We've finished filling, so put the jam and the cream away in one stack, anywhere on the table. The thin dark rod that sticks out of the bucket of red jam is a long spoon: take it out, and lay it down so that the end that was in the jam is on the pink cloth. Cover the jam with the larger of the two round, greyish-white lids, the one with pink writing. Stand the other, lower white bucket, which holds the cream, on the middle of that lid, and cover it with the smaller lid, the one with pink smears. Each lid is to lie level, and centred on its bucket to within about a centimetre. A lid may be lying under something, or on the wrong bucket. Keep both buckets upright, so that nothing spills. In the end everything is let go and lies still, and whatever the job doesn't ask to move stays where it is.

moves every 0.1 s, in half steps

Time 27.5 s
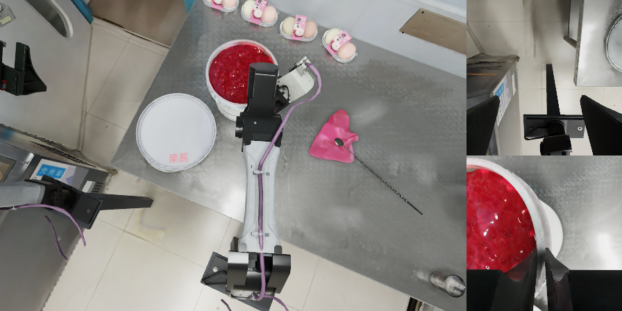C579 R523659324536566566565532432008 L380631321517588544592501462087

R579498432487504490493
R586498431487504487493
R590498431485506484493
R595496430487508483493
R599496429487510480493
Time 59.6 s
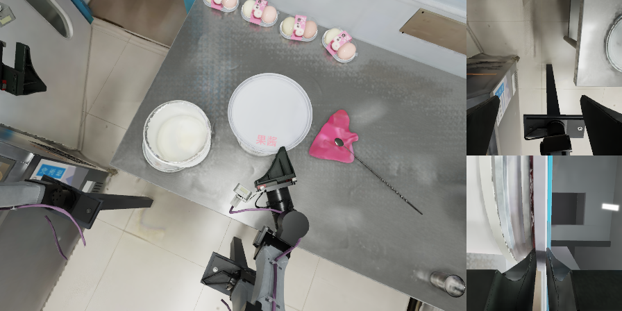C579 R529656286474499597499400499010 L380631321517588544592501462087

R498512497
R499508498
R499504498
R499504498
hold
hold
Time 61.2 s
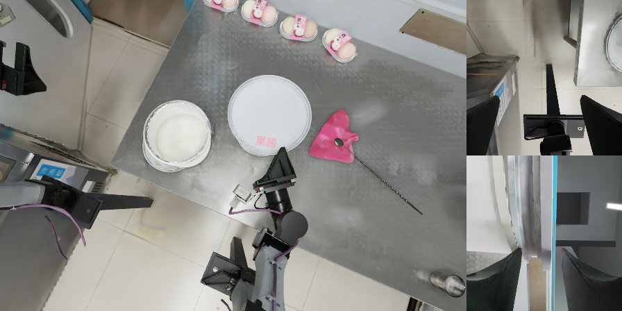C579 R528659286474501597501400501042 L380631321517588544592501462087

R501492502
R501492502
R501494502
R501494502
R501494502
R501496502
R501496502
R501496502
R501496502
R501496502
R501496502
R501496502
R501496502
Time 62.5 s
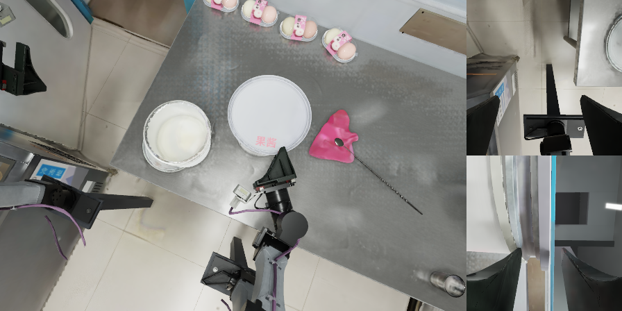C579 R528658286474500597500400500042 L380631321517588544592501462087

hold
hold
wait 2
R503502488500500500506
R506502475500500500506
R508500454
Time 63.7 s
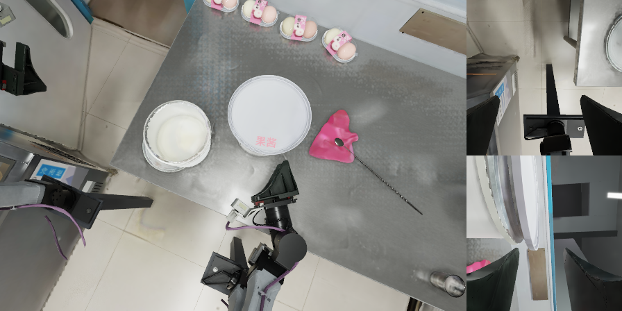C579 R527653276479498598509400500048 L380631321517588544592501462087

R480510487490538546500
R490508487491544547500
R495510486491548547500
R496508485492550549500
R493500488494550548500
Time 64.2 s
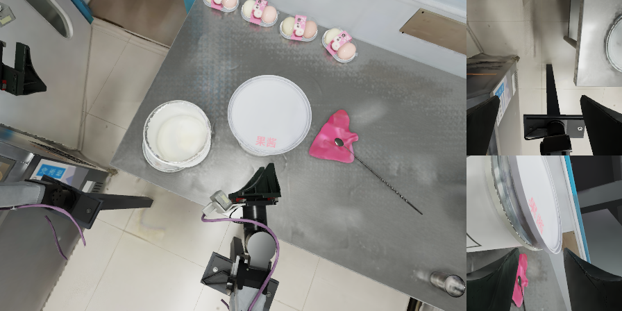C579 R518654275494504600533406505048 L380631321517588544592501462087

R493488488497552545500
R492488486497554545500
R491492484498556547500
R491496484498556547500
R489500483497554545500
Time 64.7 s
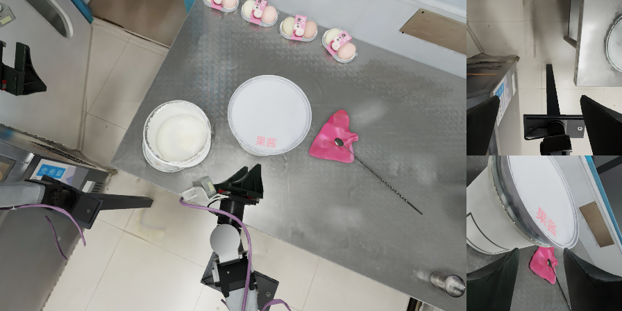C579 R509653274517512598559420500048 L380631321517588544592501462087

R485502484497554545500
R478498484500552546500
R475496487501552547500
R470496488504550548500
R466492491508550550500
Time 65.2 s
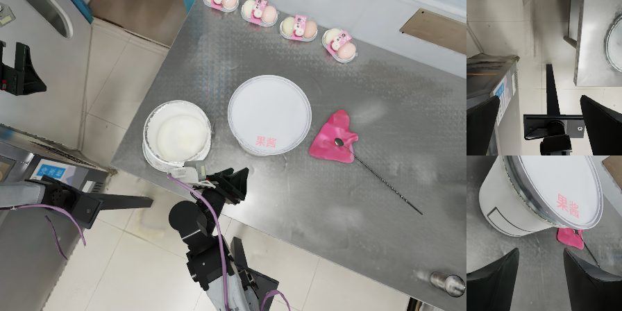C579 R501655273536529588575435490048 L380631321517588544592501462087

R461492495511548550500
R459492499515548552500
R455494504516546551500
R453494508517546552500
R450496511516544551500
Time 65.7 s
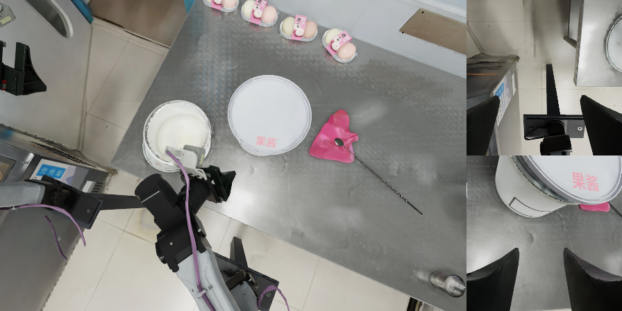C579 R494656273549543576583451474048 L380631321517588544592501462087

R448498515516542551500
R446502519516542551500
R446508521513540550500
R444512523511538550500
R448514525508536550500
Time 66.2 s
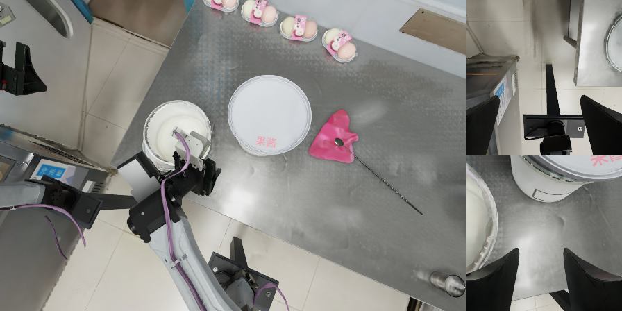C579 R485656276553558562583478449048 L380631321517588544592501462087

R451516525504536548500
R458518524503534543500
R467518523501530537500
R476518518500526530500
R486512511499518518500
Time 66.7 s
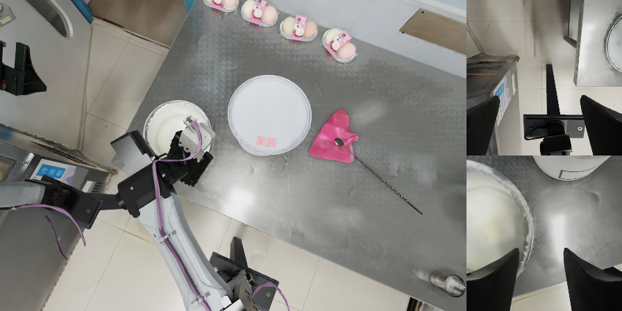C579 R477658281547570554576499435048 L380631321517588544592501462087

R488512507498514514500
R490510507497514512500
R492512509497514512500
R490512510497514512500
R490514510496514511500
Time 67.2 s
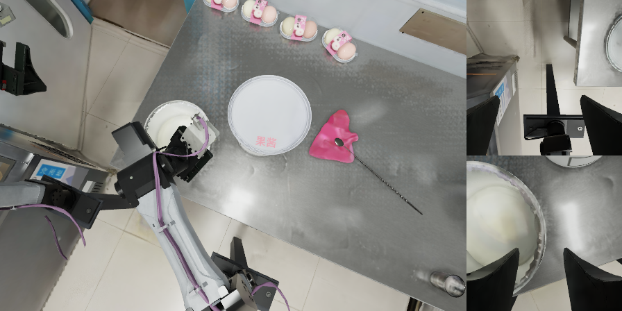C579 R474659283543575549570507429048 L380631321517588544592501462087

R495512506496510508500
R500510503497506502500
R503508498
R503506498
R504506499498502494500
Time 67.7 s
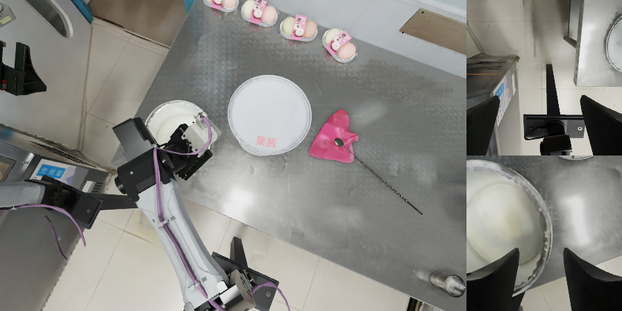C579 R473660284541578547566510426048 L380631321517588544592501462087

R506506498498502494500
R504504499
R504502499
R503500500
hold
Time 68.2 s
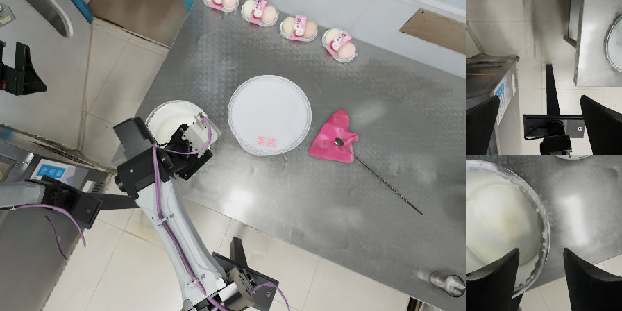C579 R473661284542578546566508425048 L380631321517588544592501462087

hold
hold
hold
hold
hold
R506528505
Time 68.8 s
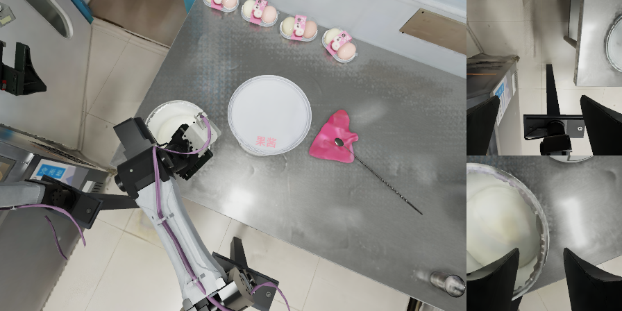C579 R474661284543577546566508425048 L380631321517588544592501462087

R510554510
R515572503
R519554495493498498500
R519544495493498498500
R514540499
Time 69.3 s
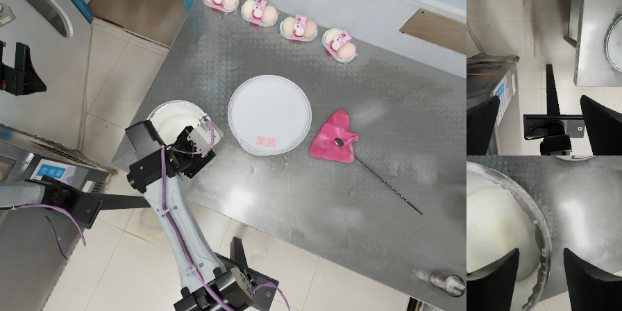C579 R475670286544577547565509425048 L380631321517588544592501462087

R513542497
R514538495
R511534494
R511532494
R509532496
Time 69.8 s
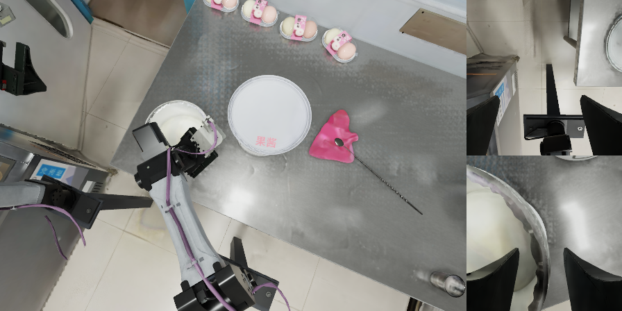C579 R476675287544577547565509425048 L380631321517588544592501462087

R509532496
R511534494494496499500
R510532493494496499500
R508526491492498499500
R507518492494498499500
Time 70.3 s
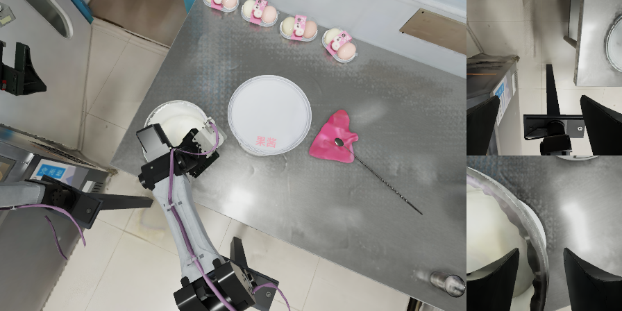C579 R477678288544577547565509425048 L380631321517588544592501462087

R505516494
R505514494
R507514492
R505512494
R502508496
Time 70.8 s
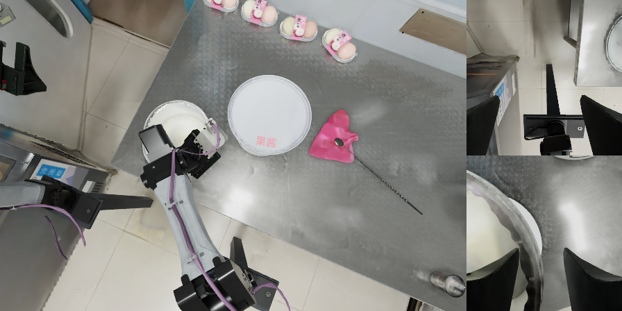C579 R478680287544577546565507425048 L380631321517588544592501462087

hold
hold
hold
R499498498498500501460
R500498500500500500460
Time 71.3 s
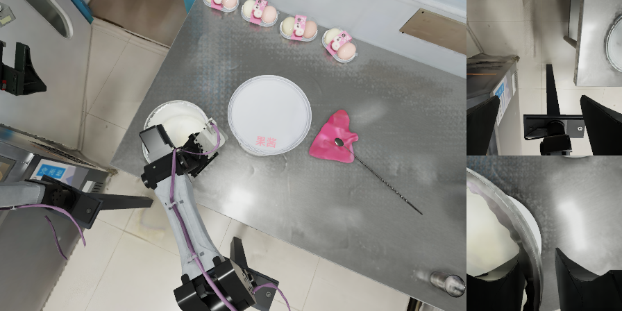C579 R477680287543578546566507425019 L380631321517588544592501462087

R500498500500500500472
R502498496500500500492
R500498497500500500492
R500498497500500500492
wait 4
R502492499
R500488500
R500474500502500503492
R500458500
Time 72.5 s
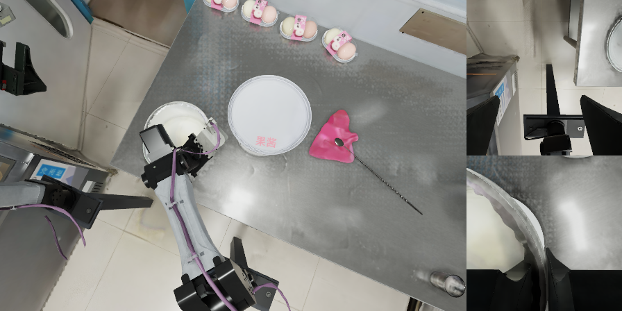C579 R477680286543578545566506425009 L380631321517588544592501462087

R498434501506500505492
R496410508512500509493
R503382508517494512493
R508358507521488514493
R519336498524480515493
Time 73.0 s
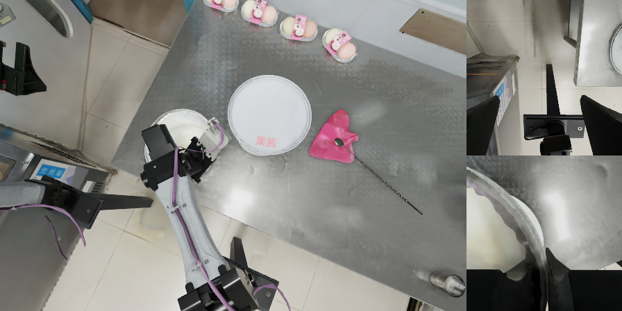C579 R480677281544582538568497427009 L380631321517588544592501462087

R508348514531484517493
R509336516537482519492
R499354526541490521492
R508338514540486522492
R502356519539490521492
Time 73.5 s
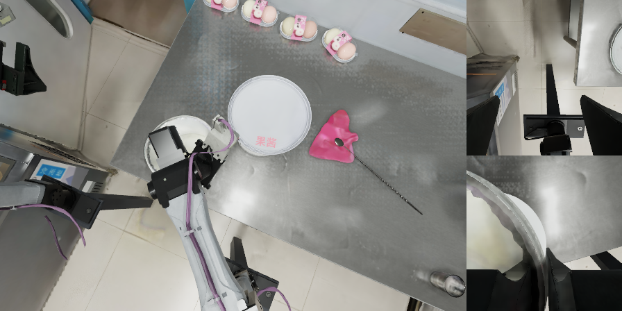C579 R486665275538584539578494438009 L380631321517588544592501462087

R509342508536484520492
R516330501536480520492
R508348504537484522492
R512338499540480522492
R512334493535476523492
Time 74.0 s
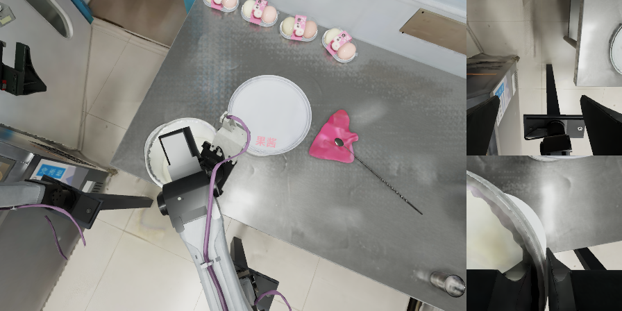C579 R492651271531585542585495447009 L380631321517588544592501462087

R505354496533480523492
R507350490534476522492
R509344483534474524492
R515334471531468524492
R502358483534474522492
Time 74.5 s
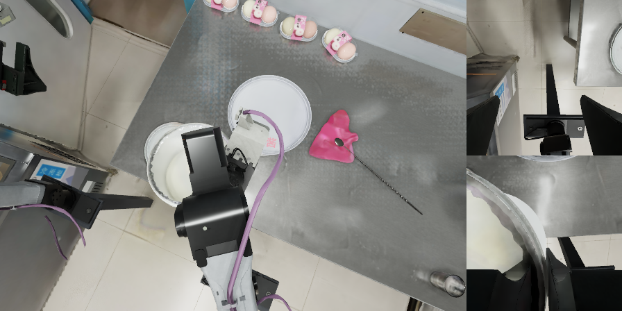C579 R500635265523587543591496459009 L380631321517588544592501462087

R484392499537482522492
R472424506533490523492
R472436506529494521492
R475436507529496521492
R476436508530498520492
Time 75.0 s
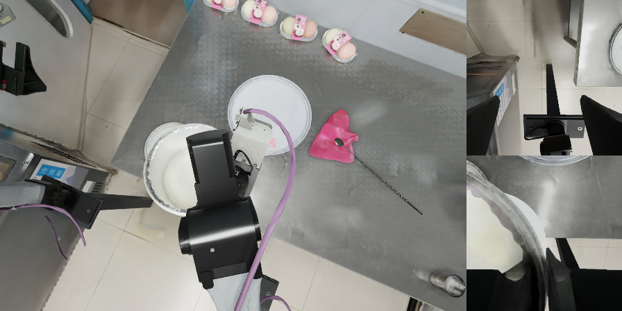C579 R500630265519586547594499465009 L380631321517588544592501462087

R476440505527500519492
R482450503522500516492
R487468500514502512492
R491486502508502507492
R496500505
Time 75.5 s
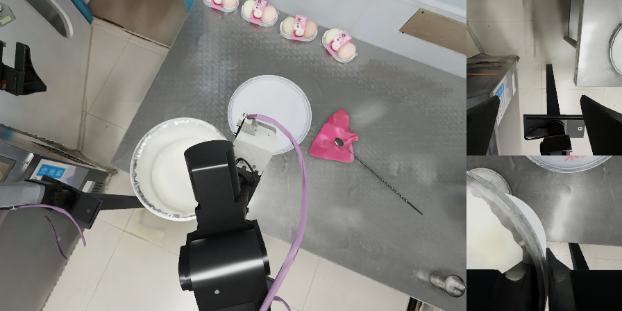C579 R498623265512581557594510466009 L380631321517588544592501462087

R498504507
R499506506
R500506503
R501506502
R501506502
R501506502
R501506502
R501506502
R501506502
R505506504 L514516499501516504500
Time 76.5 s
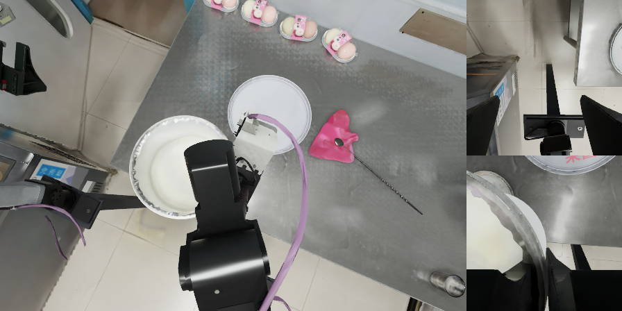C579 R498622265512581558593511465009 L380631321517588544592501461087

R509506506 L527530499499532508500
R518506514499504498492 L538544496499544511500
R529508521499506498492 L541544494500550513500
R542508531498508497492 L542546493500552513500
R549512538498508497492 L541542491500554513500
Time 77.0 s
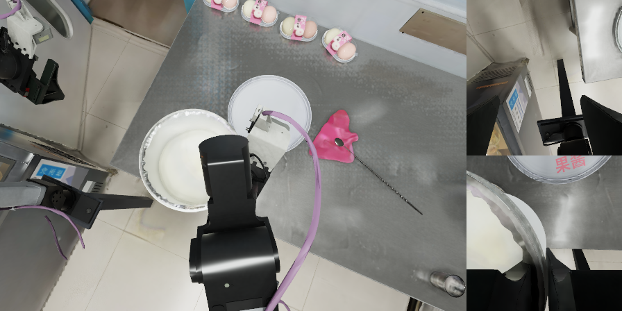C579 R502622268515580558591512461009 L386639322521590538581506442087

R559510548498508497492 L541542491501554512500
R564504554500510497492 L542544493501556512500
R567498555503510498492 L542546493500556513500
R567492555505508496492 L544546494500556513500
R566490553506510498492 L545550496500556513500
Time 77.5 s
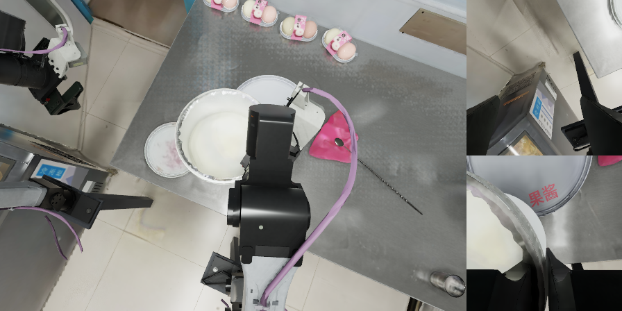C579 R517626278524580554586509449009 L395648320525592531553513417087

R563492550506510498492 L543556497497556515500
R561498549504512499492 L545558496497556515500
R559500548504516499492 L546558498497556515500
R556500547503516500492 L545558496497556515500
R558500546506520501492 L543558497495554514500
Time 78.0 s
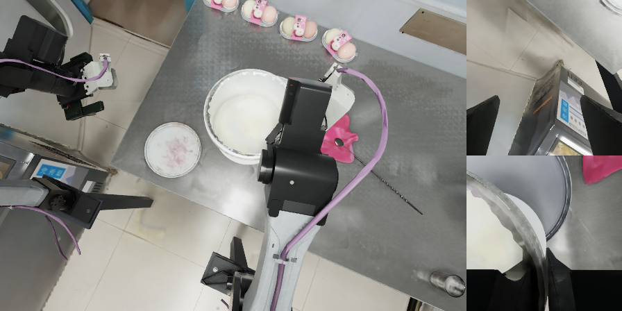C579 R530628288531580551579508440009 L404657320525594521521516404087

R557498542506520501492 L542558496495554514500
R555498536504520499492 L544558494495556514500
R546494530506518498492 L545558493497556515500
R537494522503514498492 L545560493497556515500
R522490509503510498492 L544560494497556515500
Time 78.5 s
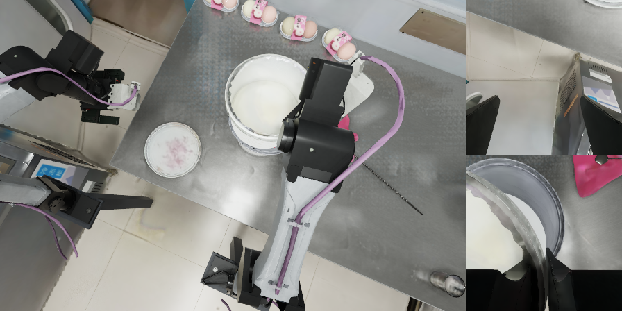C579 R538631296536580548572509431009 L413667320522597512487515402087

R512484503504506499492 L539560495497556515500
R509482498504504499492 L539558495497556515500
R508482497 L539558495497556515500
R508484497 L540558497498556514500
R508488497 L540558497499556516500
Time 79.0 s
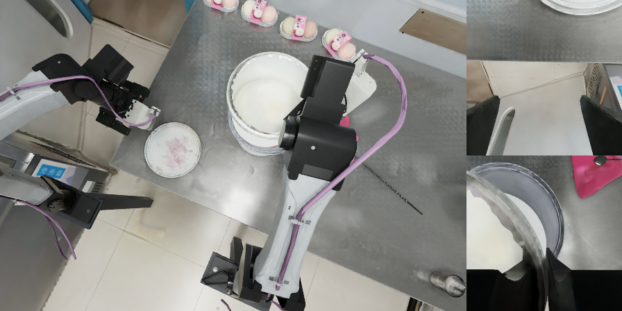C579 R539630296537580548571509430009 L421676319517599503454511412087

R506488498 L540556497499556516500
R504492499 L542556498499556516500
R503496500 L530536502502540509500
L530528507503536508500
L530524507502536506500
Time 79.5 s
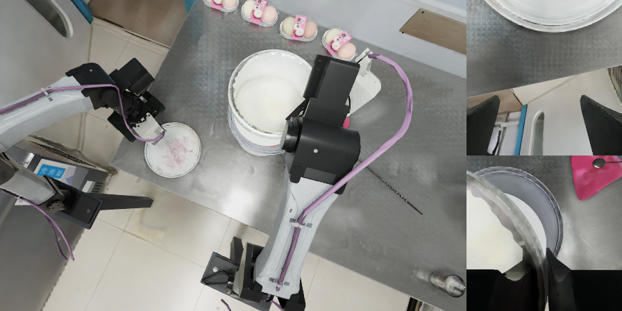C579 R539629296537579549571510430009 L426685318509600498431505428087

L533530507502536509500
L528520507502526506500
L526512508504522502500
L524510509503520500500
L526512508501522502500
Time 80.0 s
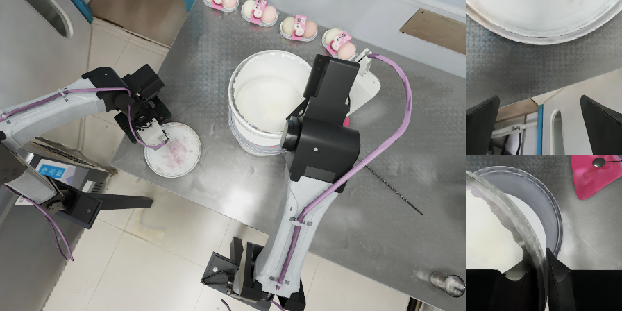C579 R540629296537579549571510430009 L429689318505600497421502439087

L525516506502520503500
L525516503502520503500
L524514505502520503500
L522512506501516502500
L519506508503512500500
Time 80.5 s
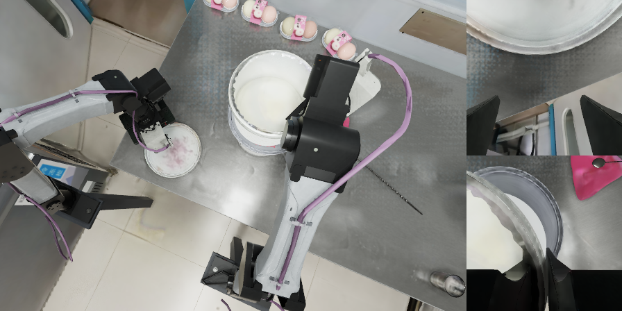C579 R540629296537579549571510430009 L431692318502600496416500446087

L515502506503508500500
L515502506502506499500
L514502505
L514502505
L510502503
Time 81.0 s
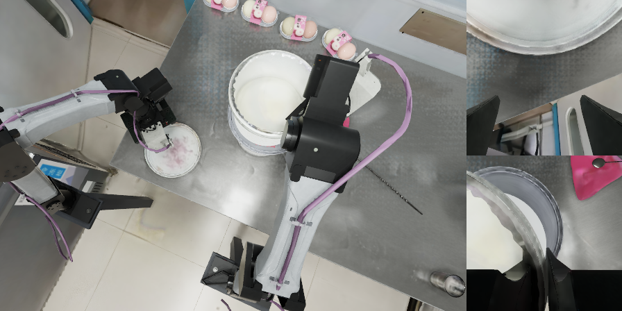C579 R540629296537579549571510430009 L433692319502600497414500449087

L507502502
L504502502
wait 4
R500500500
R502502499500504500492
R503506500500510500492
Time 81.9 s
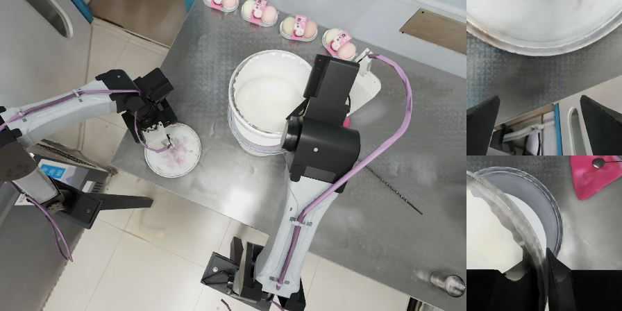C579 R540629296538579549570510429009 L433692319502600497414500449087

R503510500500516500492
R503516500500520500492
R501522502500524500492
R500522500498518501492
R497522500497510500492
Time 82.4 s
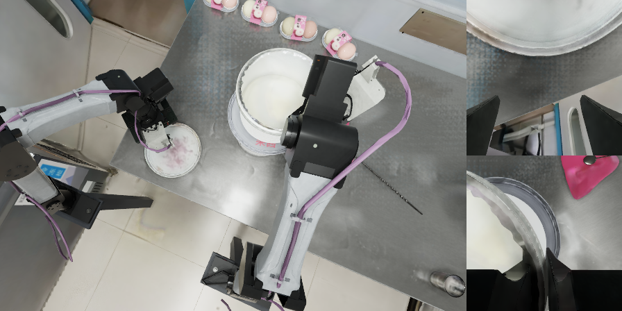C579 R542631296543579544561511421009 L433692319502600497414500450087

R491520502
R490522500
R488510494
R488496491
R487494487
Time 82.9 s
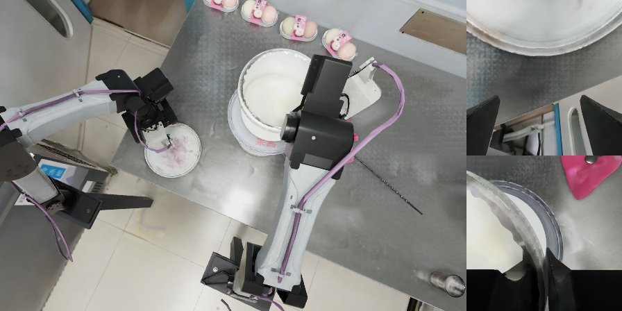C579 R543634298543579543559511420009 L433692319502600497414500450087

R487494487
R487494487
R487494487
R489494489
R491494492
R494494495
